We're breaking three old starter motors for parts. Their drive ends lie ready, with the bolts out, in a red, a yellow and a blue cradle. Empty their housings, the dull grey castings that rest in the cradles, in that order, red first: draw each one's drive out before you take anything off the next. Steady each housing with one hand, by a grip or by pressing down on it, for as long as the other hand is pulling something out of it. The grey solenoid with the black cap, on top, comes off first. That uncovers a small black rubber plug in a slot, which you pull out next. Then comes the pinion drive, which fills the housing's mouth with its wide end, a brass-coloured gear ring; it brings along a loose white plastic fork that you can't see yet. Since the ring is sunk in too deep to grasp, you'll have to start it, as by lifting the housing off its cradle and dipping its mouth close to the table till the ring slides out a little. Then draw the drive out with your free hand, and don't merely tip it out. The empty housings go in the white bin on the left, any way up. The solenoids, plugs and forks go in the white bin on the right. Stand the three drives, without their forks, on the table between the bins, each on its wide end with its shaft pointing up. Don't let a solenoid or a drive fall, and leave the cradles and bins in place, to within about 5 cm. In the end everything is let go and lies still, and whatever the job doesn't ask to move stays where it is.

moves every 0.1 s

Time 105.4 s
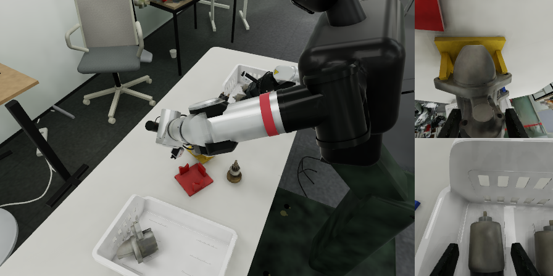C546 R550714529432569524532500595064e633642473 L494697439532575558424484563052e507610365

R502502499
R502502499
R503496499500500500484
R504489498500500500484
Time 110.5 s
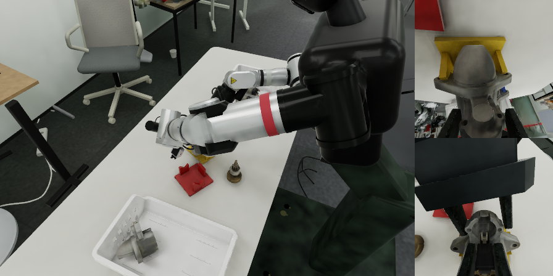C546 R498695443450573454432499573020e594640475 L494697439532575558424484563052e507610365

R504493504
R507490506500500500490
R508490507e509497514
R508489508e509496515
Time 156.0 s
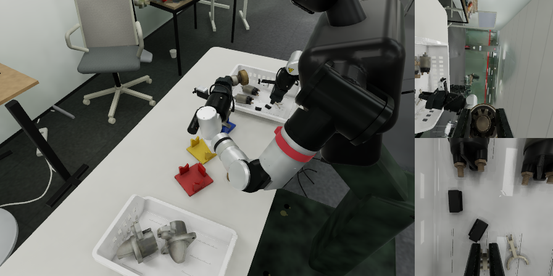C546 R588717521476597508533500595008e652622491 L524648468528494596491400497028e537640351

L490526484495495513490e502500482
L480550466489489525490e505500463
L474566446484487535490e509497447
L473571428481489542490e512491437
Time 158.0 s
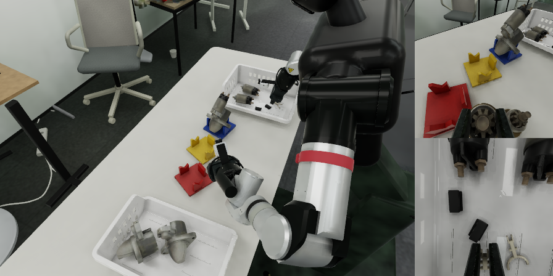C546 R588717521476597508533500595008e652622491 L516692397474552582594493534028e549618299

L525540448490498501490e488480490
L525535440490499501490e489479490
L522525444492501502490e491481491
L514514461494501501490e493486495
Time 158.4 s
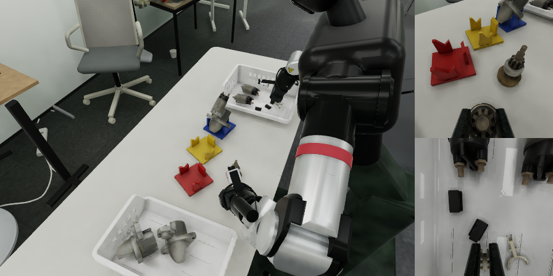C546 R588717521476597508533500595008e652622491 L525704378472560575593498536028e546611296

L506506483497501501490e497494498
L500500497
hold
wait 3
L500505500
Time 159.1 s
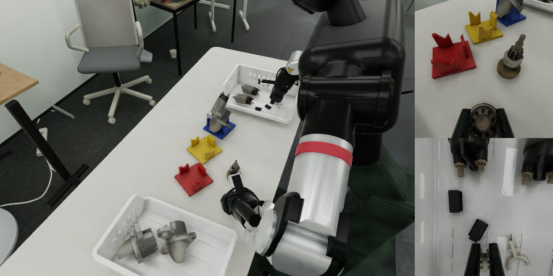C546 R588717521476597508533500595008e652622491 L526705374472562574594500535028e545610295

L500509500
L501510500
R500500500500500500519 L501505500500500500529
R500500500500500500519 L501502500500500500529
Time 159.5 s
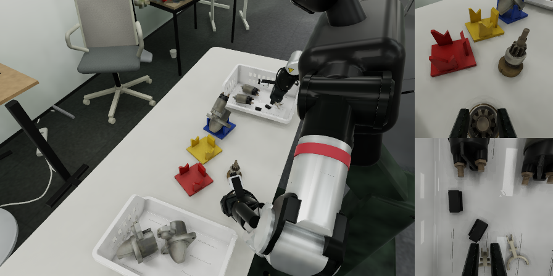C546 R588717521476597508533500595012e652622491 L526708374472562574594500535032e545612296

R500500500500500500514 L501501500500500500524
L501501500500500500506
L501501499
L502502499
L501502499
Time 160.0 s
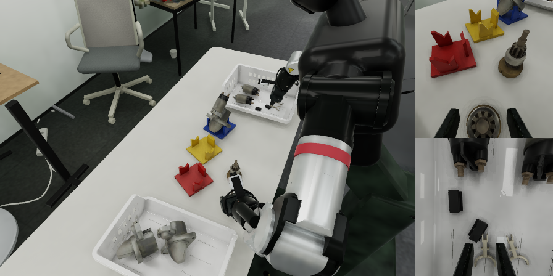C546 R588717521476597508533500595026e652622491 L526708374472561574594500535056e545612296

R500495500 L502496496
R500490500 L503490493
R502488502 L503488491
R503488502 L502488491
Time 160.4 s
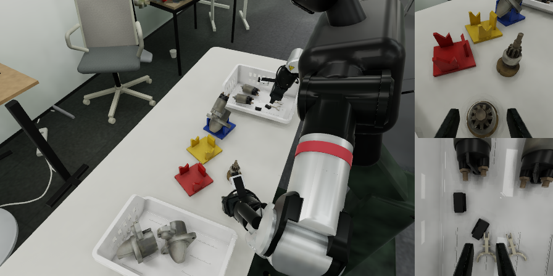C546 R587714521475597508533500595026e653621492 L528704372472561574594500535056e545609294

R503488501 L502488491
R503489501 L502488491
R502494501 L501493494
R502498502 L500498498
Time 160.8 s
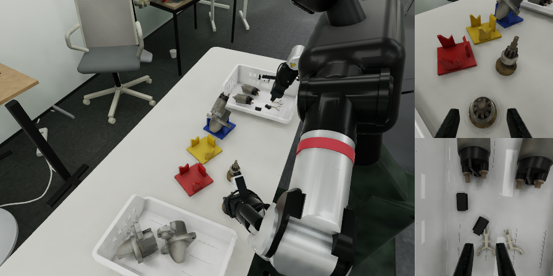C546 R587710521475597508532500595026e654619492 L528701369472561574594500535056e545605292

R502499501
R502499501
R502500501
R502500502
R502500501
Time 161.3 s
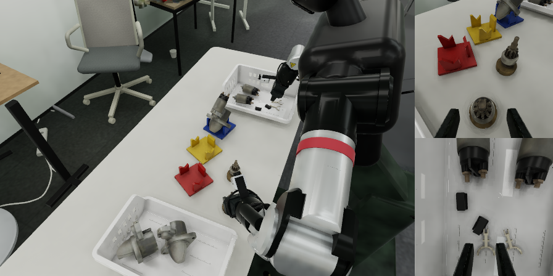C546 R587710521475597508533500595026e655619493 L528701369472561574594500535056e545605292

hold
hold
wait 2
L499500501500500499500e498499501
L497499503501498496500e497500501
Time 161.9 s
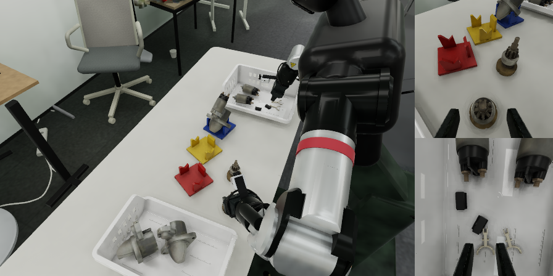C546 R588710521476597508533500595026e655619492 L528701370472561574593500536056e545605292

L496498506503496493500e495500502
L493497510504494491500e493501503
L491497513504493488500e491501505
L490495516505491485500e489501505
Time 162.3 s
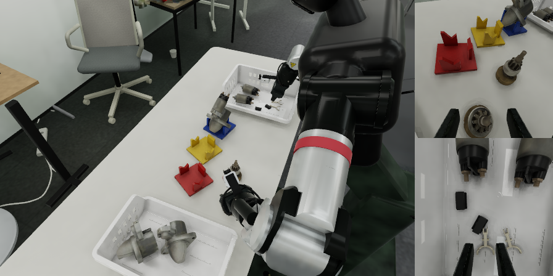C546 R588710521476597508533500595026e655619492 L526700373474561575589485543056e542605294

L489493518506490484500e488501506
L489492520507489482500e488501507
L488491521507489481500e487501508
L488490522506489480500e486500508
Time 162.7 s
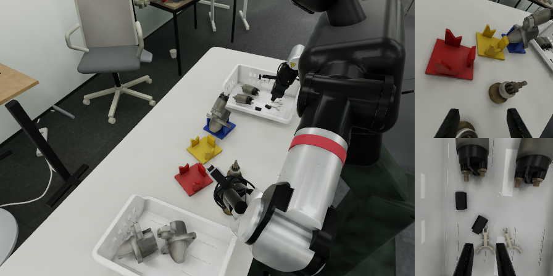C546 R588710521476597508533500595026e655619492 L520696382478560577570454555056e537605296

L489489523506488479500e486499508
L490488523506488479500e486499509
L491488522506489479500e486498509
L491487521505490480500e487497508
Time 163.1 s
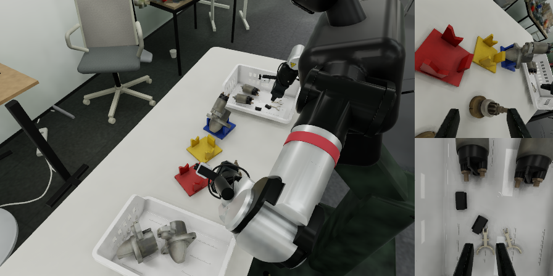C546 R588710521476597508533500595026e655619492 L517692390482559579544433560056e532605299

L492487520504491481500e488497508
L493487518504491482500e489497507
L495488516503492484500e490497506
L497490513502494486500e492497506
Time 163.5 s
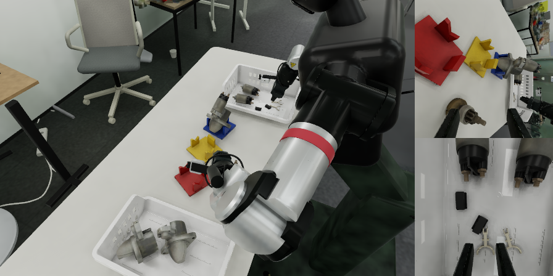C546 R588710521476597508533500595026e655619492 L514687398488558580513421559056e527604302

L497492511502495489500e493497505
L497494507502497492500e495498504
L499497504501498495500e497498502
Le499499500
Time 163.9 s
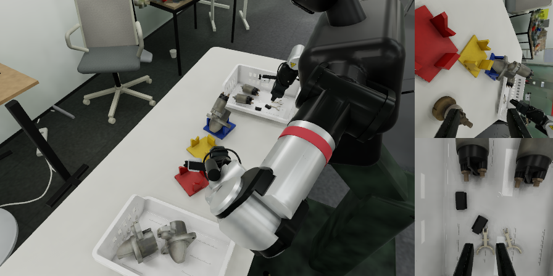C546 R588710521476597508533500595026e655619492 L513685400490557581502418558056e525603303

hold
hold
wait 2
L500501501e499501501
L498503505500498496500e498504504
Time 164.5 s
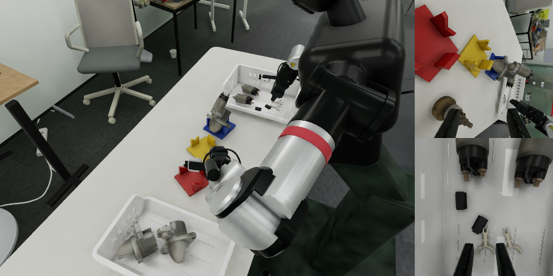C546 R588710521476597508533500595026e655619492 L513685401490557581502418558056e525603304

L496507511500496492500e495508509
L494509518499495489500e492512515
L493511524499495486500e489514520
L492511531499493484500e487516526
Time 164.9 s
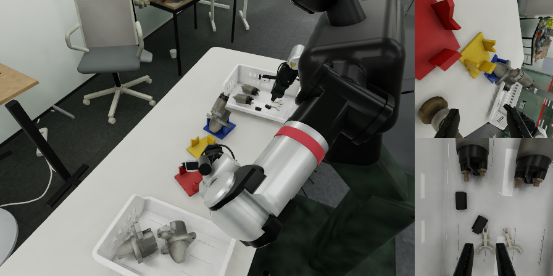C546 R588710521476597508533500595026e655619492 L510689408494560580481421558056e521608311

L493510536499492482500e485516531
L494509541498493480500e486516535
L495507545497493480500e485514540
L496503549496492479500e483509546
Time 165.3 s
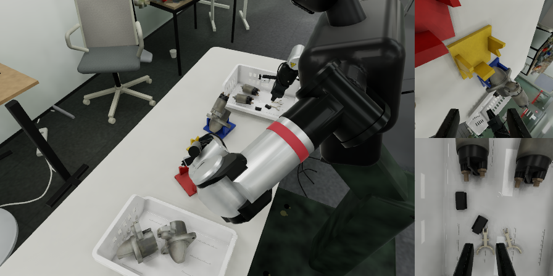C546 R588710521476597508533500595026e655619492 L508693424504563577450434556056e515614326

L498500550495493481500e484505549
L499497551494493482500e486501551
L501494550493494482500e488498552
L502491548493494484500e490494551
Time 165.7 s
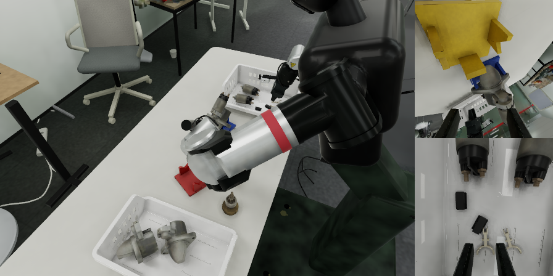C546 R588710521476597508533500595026e655619492 L508693441513568573430455555056e509614343

L502489545492494486500e493491549
L504488541492495488500e495489546
L503486536493494491500e498487541
L503487530493495493500e499488534
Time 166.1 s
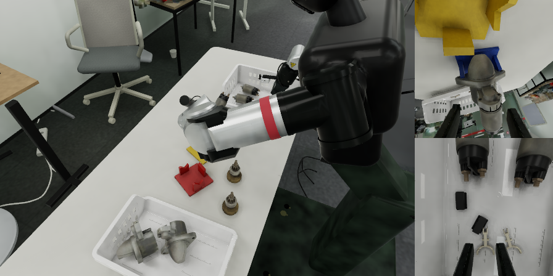C546 R588710521476597508533500595026e655619492 L508688459520573566417477551056e507610362

L503489524494497495500e501490528
L503491518496497496500e501492521
L502495510498498498500e501495512
L500498504e500498505
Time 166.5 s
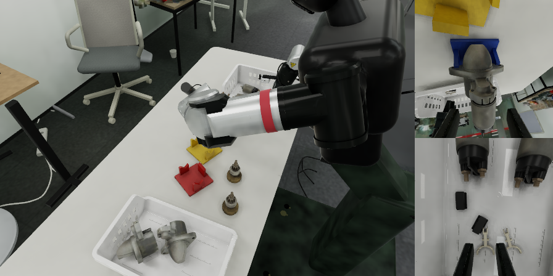C546 R588710521476597508533500595026e655619492 L509685465521575563414484548056e507607370

hold
hold
hold
hold
R500496500 L502504504500500500516
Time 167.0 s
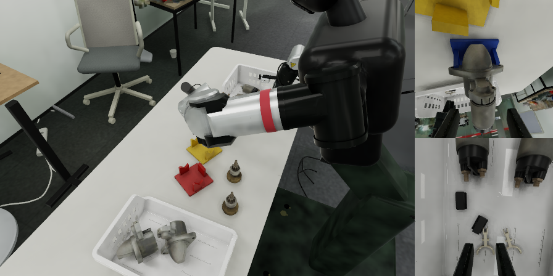C546 R588710521476597508532500595026e655618493 L509686465521575563414484548060e507607370

R500492500 L504509508500500500516
R500490501 L506511509500500499509
R500490500 L505510510
R500491500 L504509509
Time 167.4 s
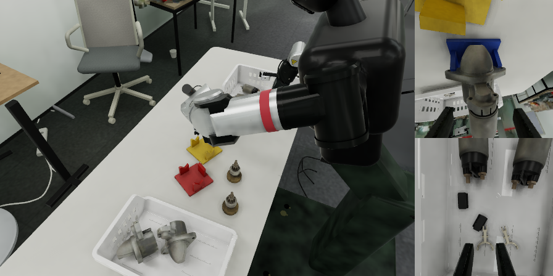C546 R588706521476597509532500595026e656617493 L510690469521575562414484549072e510611375

R500492500 L504508509
R500493500 L504508508
R500496500 L503505505
R500495500 L502504504
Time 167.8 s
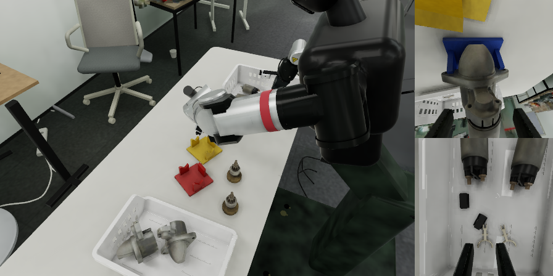C546 R588704521476597509532500595026e657615494 L512692471522575562414484549072e513613378

R500493500 L501505505
R500492500 L502505505
R500492500 L503505505
R500493500 L502504504
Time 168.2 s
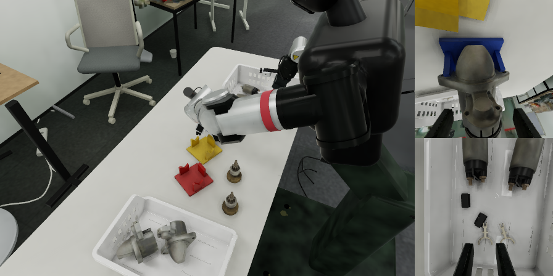C546 R588701521476597508532500595026e657614494 L512694473521575562414484549072e515615380

R500494500 L502504504
R501495500 L501504504
R500495500 L502503503
R500496500 L502502502
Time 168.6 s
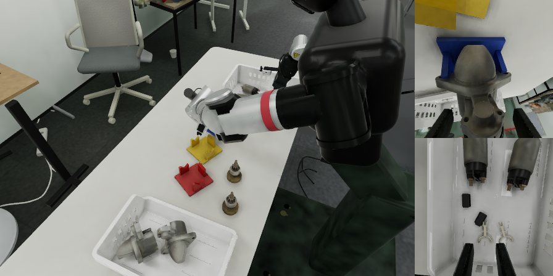C546 R588699521476597509532500595026e658612495 L513696474522575562414484549072e518616382

R500497500 L500501502
R500497499 L500501501
R500496499
R500496500 L501500501
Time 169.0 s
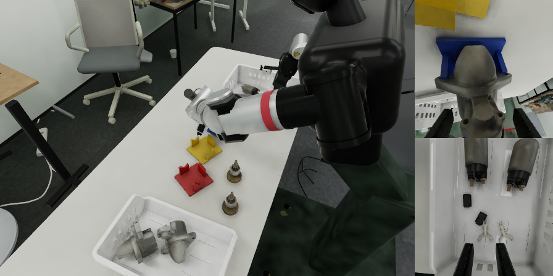C546 R588697521476597509532500595026e659612495 L513696474522575562414484549072e518616383

R500496500
R500496500 L500500501
R500496500 L499501501
R500496500
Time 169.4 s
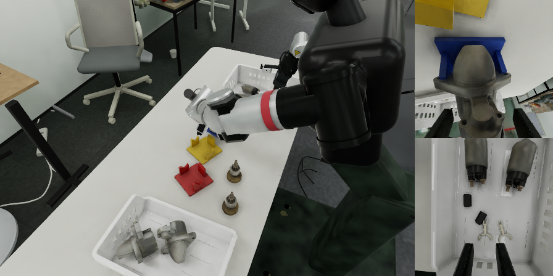C546 R588696521476597509532500595026e659611495 L513697475521575563414484548072e519616383

R500495500
R500497500 L501501500
R500499500500500500540 L500501500500501500460
R500500499500500500540 L500500500500501500460
